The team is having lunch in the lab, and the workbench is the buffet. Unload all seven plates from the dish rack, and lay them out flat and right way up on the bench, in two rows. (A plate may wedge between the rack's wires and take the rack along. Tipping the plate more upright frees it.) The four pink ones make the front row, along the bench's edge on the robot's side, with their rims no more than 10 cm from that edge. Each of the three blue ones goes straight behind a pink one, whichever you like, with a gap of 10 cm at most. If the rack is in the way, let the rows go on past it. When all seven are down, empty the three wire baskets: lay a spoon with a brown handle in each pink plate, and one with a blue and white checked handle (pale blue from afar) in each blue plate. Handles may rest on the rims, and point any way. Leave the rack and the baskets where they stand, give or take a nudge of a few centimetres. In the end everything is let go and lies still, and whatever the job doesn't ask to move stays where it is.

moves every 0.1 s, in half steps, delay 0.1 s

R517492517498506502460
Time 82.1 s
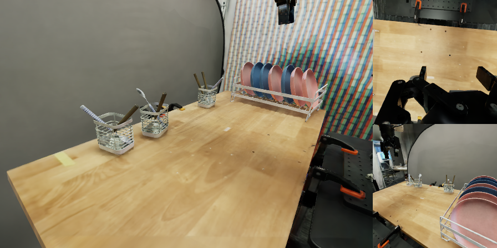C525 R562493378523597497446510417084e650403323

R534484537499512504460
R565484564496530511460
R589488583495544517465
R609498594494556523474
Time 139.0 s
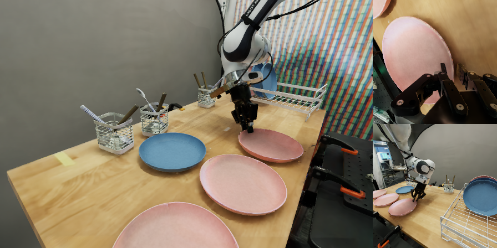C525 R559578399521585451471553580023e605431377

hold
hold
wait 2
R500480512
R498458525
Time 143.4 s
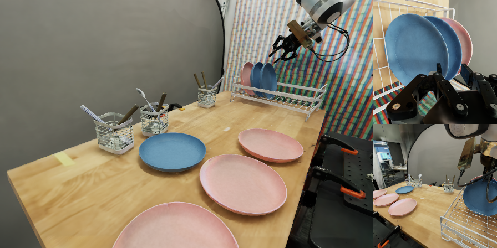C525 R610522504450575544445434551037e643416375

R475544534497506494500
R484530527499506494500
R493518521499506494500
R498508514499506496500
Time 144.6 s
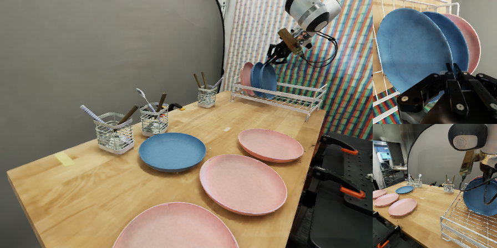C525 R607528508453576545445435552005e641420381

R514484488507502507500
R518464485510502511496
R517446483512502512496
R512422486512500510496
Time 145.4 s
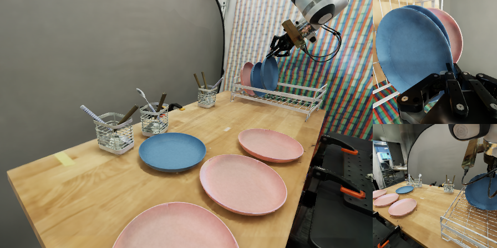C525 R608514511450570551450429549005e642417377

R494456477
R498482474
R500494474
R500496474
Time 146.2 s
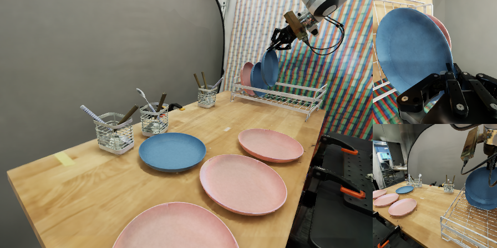C525 R607509509449570550450428549005e642414373

R501496494
hold
hold
R499502504
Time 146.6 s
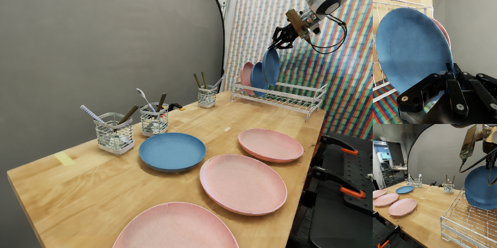C525 R608508507449570550450428549005e642413371

R499502504
R499502504
R499502504
R499502504
R499502504
R499502504
R499500504
R488488498492508499496
R478476491482516501496
R456476469470530501496
R441478449464540502496
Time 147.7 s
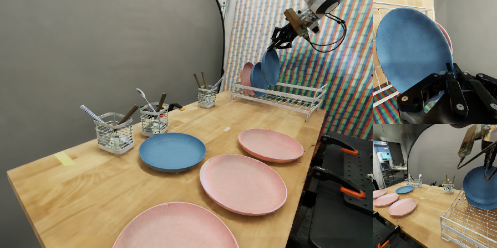C525 R605508506451574546453433558005e641413370

R431496426458548503496
R430518408454552502496
R437538399452554502496
R442548396452556502496
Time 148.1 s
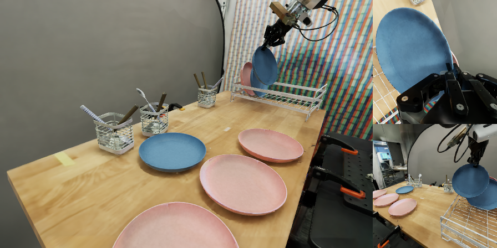C525 R592509496461584537470450581005e637411366

R447554397452556502496
R447556397450556502496
R447558399448554502496
R447556401448554504496
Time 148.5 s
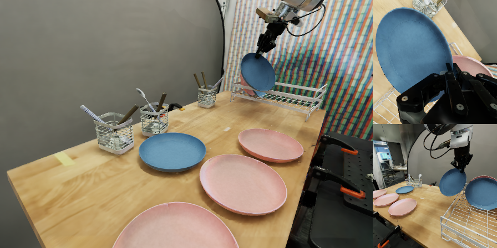C525 R582519481469592524496473596005e633410363

R446558404448554504496
R444562408448554502496
R441568410448554502496
R439572415447554501496
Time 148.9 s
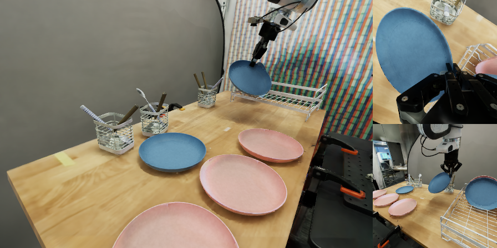C525 R573528466471596507523500597005e630411364

R436574417446554503496
R432572420446554505496
R425572423446554507496
R419570426447554509496
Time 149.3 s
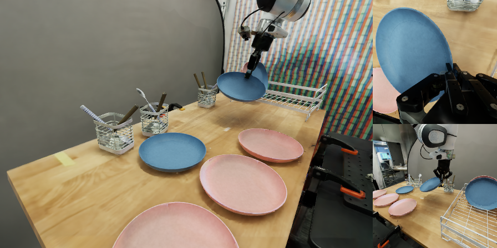C525 R566540452472595489548524584005e626414367

R412578423449552508496
R408584420449550510496
R407594418461540508496
R407602418471530509496
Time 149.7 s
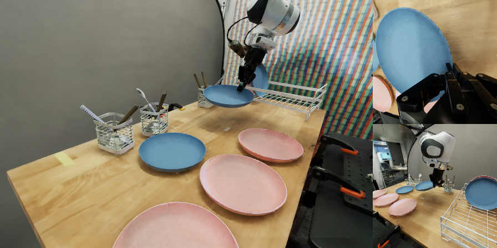C525 R555553438466590474566543562005e620419372

R418600432483518507496
R430598445493512505496
R452584465497508505496
R465572481499506506496
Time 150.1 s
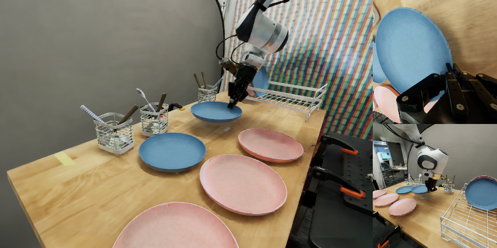C525 R546568428464588469569547554005e614425377

R475554496501506506496
R479542506501504508496e479530518
R480526511502502510496
R480516513504500510496
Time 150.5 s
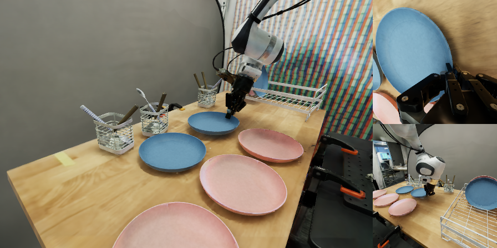C525 R545576425464588469571547552005e612429380

R482510513503500508496
R482506513503500508496
R482504511503500508496
R484504511503500508496
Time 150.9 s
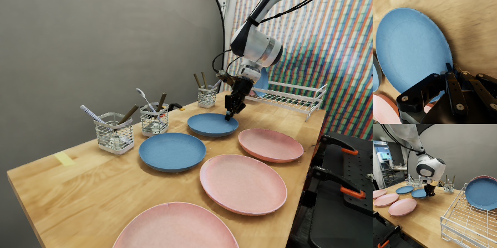C525 R545577426464588469571547553005e611430381

R484504511503500508518
R486506510503502508518
R486506510503502508516
R487506510503500506507
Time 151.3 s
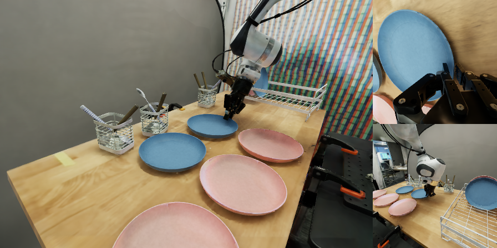C525 R544577426463588469570548552023e610431381

R491506508
R491504508
R493504505
R496504503
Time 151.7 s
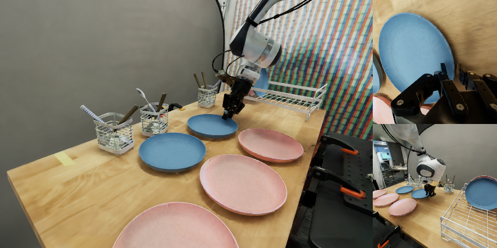C525 R543577427461587470569549553023e610431381

hold
hold
hold
hold
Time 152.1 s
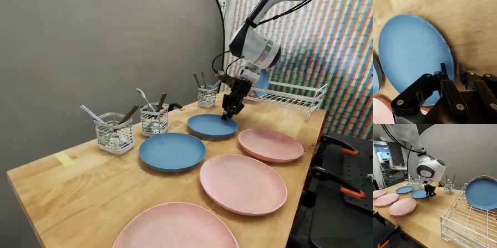C525 R543578427461587470569549553023e610431381

hold
R510478509
R519458517502498500500
R536434533510488498514
R550412543518478499514
R566402554528464497511
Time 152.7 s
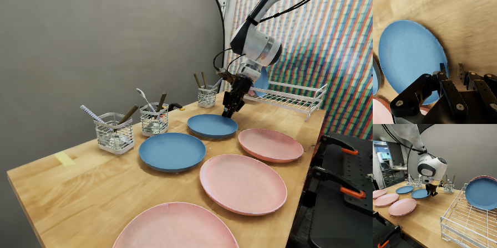C525 R545573433461589474567546558035e612429380

R576400558536456494500
R587406559541450493500
R593414558543446493500
R595420561545446493500
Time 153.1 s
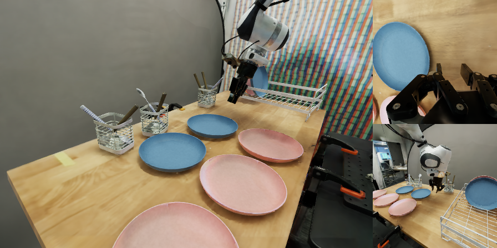C525 R554560447466593486552531579037e616423376

R596424563547446492500
R596426565547446492500
R594428568549444492500
R594430568549444492500
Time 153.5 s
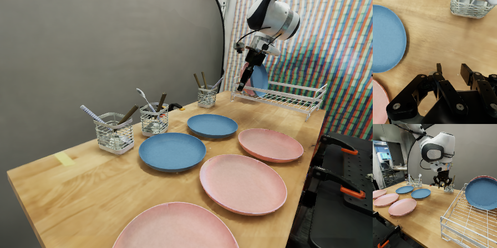C525 R565549461470595502529507595037e622418372

R594430568549444490500
R592432568547446490500
R590432566547446490500
R586432567547444492500
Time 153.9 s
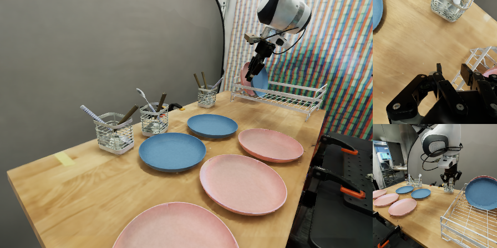C525 R577539475470593519502481598037e627415370

R582432568548444494500
R578432570548446496500
R575432573548446496500
R570432580548446496500
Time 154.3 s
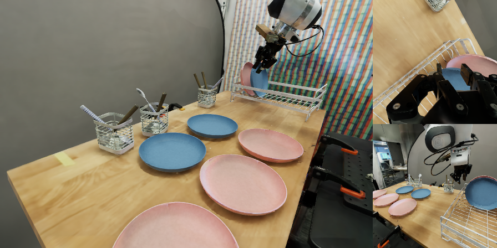C525 R589530488465588533476457587037e633414371

R567434584548446496500
R561438587546448497500
R555446588544452497500
R542464584534460498500
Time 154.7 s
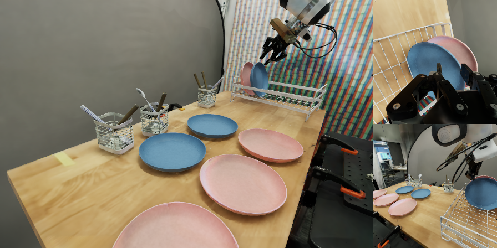C525 R601520500458579544455439565037e639415373

R532478582526468500500
R516490558514478502500
R502498536507486503500
R493500517503492504500
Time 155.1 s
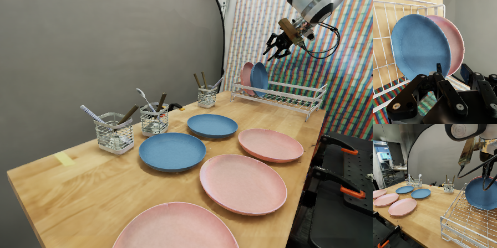C525 R606518510453575547447434552037e643417377

R489498508501494504500e497504507
R490494504
R494494501
R498496500
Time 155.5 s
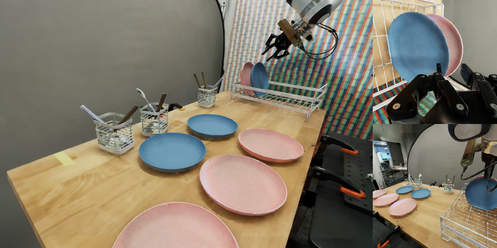C525 R605518511451574546446433551037e643418378

hold
hold
hold
hold
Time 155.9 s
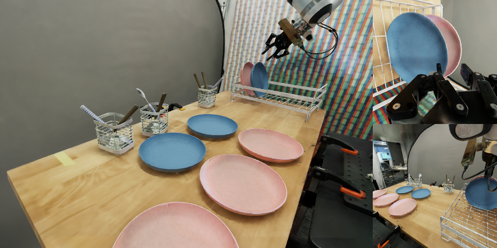C525 R605518511451574546446433551037e643418378

hold
hold
hold
hold
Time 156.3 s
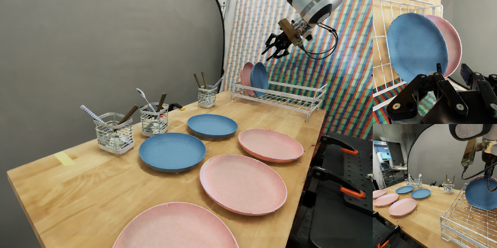C525 R604518511451574546446433551037e643419379

R489514510500502498500
R479530520497502496500
R472544529497504496500
R470552537497504494500
R476552538497506494500
R480546538497506494500
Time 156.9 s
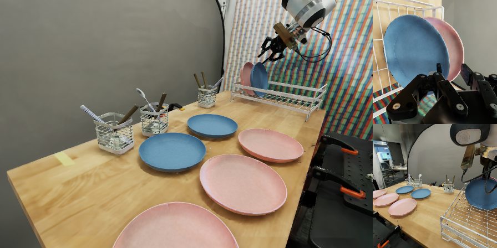C525 R599524513451575545445433551037e641422383

R491532532499506496500
R498518525499506496500
R503508518499504496500
R504502513
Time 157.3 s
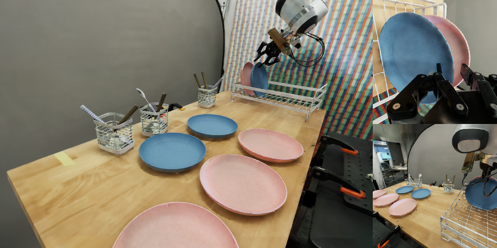C525 R597528516451575545446434551037e640425386

R504502510499504496464
R503504508499504496464
R503506508497504496468
R503506506497504496477
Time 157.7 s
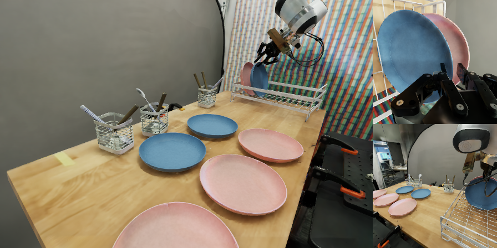C525 R598528517452575545445434552014e640426387

R501504504500504498487
R502504502
R510494496505504503500
R514484490507502507500
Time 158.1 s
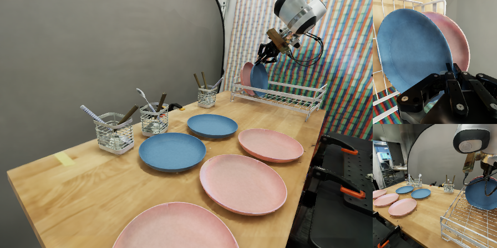C525 R597528517452576545445434552005e640426387

R516464487510502511496
R516446485510500511496
R508422487510500509496
R497404484507498507496
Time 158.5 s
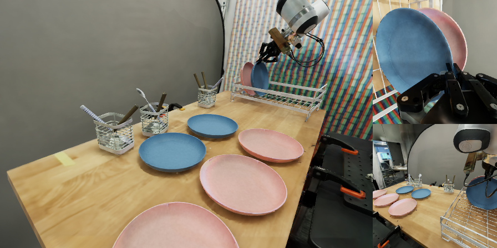C525 R600524519451572549449431551005e642425386

R487396484505496505496
R485398482501496506496
R489426480
R494456479
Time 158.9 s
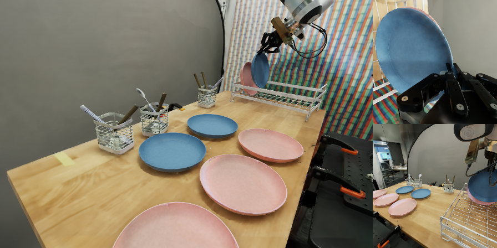C525 R598511520449569551450428548005e642422383

R498480478
R500492478
R500494478
R500494478
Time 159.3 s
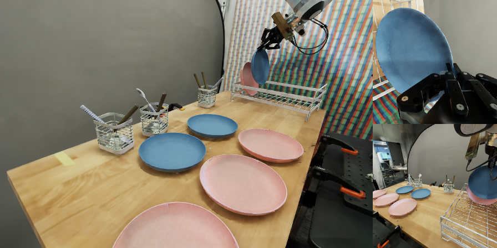C525 R598509520449569551451428549005e642420381

R501492480
R501492484
R500492488
R501496492
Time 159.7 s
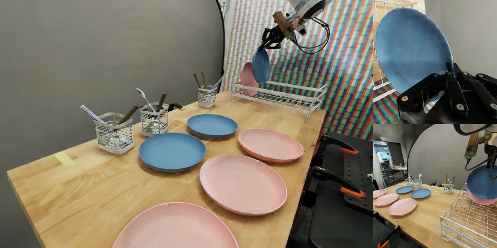C525 R598508518448570549450428549005e642419380

hold
hold
R499504504
R499502504
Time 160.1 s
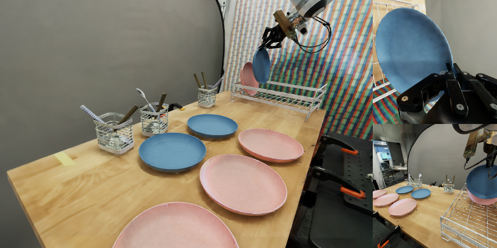C525 R598508516448570549450429549005e641419379

R499502506
R499502506
R499500506
R499500506
R499500506
R499502506
R483494485498494490496
R468488463497486480496
R441492423494476466496
R423496387493470459496
R416506356490464451496
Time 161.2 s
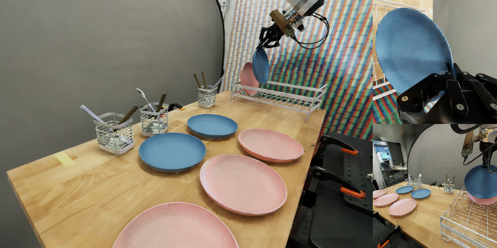C525 R591509511454578542435438544005e638417376

R416516335489462447496
R423522328489460443496
R427528328489460443496
R430532331489460443496
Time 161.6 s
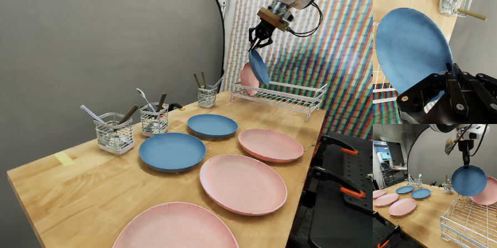C525 R575513488471591529412463530005e632413367

R430534335489460443496
R430540343489458443496
R429544350491458443496
R426558360491458443496
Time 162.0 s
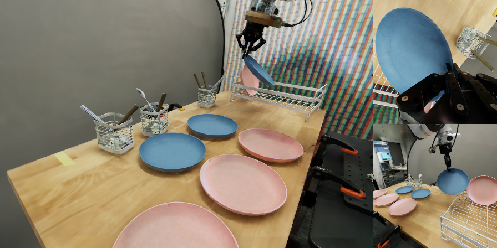C525 R562519465496598519401493511005e627411361

R422570369489458443496
R417594390489456443496
R411612413487456443496
R415636449487458443496
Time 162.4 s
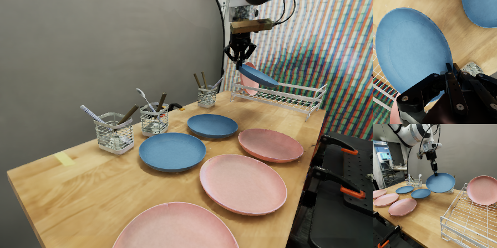C525 R552531444522596517403524489005e617415362

R417654475485458446496
R428664508487466456496
R436666529489474467496
R451648545491484479496
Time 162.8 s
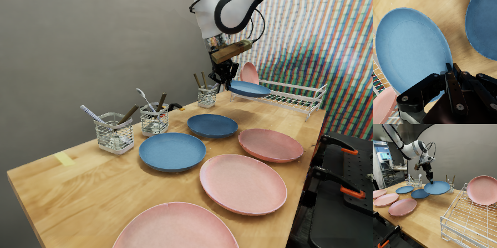C525 R542553439542589518415545472005e602429371

R462630551492490487496
R469598546493492493496
R474576537493492497496
R475556522494492499496
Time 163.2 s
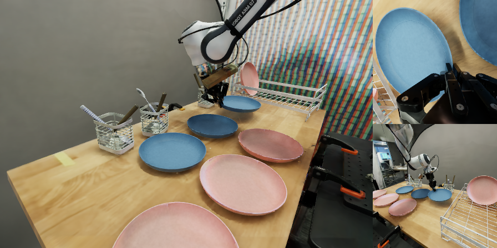C525 R540571446546587518418549470005e593444378

R478544512494492499496
R479532506494492499496
R480522501494492501496
R484516501494492501496
